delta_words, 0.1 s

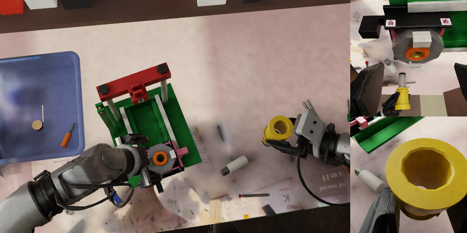R 214 817 198, -79 51 34, 41 2 91, 42. L -47 803 137, 46 87 19, -35 -3 94, 74. Camera 899, 0 96 27, 100 0 0

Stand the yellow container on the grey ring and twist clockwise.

R left 1 up 7 away 4 tipaway 1 close 42 L right 0 tipaway 0 open 1
